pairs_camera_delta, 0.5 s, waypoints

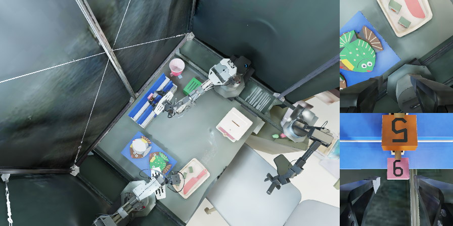R -105 -99 1401, -64 -36 68, -61 77 -17, 53. L -64 377 1264, 2 27 96, 22 94 -27, 47. Camera 1511, -1 -22 -97

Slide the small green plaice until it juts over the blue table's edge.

R: position x=+26 y=+15 z=-35 rotation rx=+6.5 ry=+1.4 rz=-3.0 grip=+1 | L: position x=-14 y=-58 z=+40 rotation rx=-1.8 ry=-2.1 rz=-14.8 grip=-5
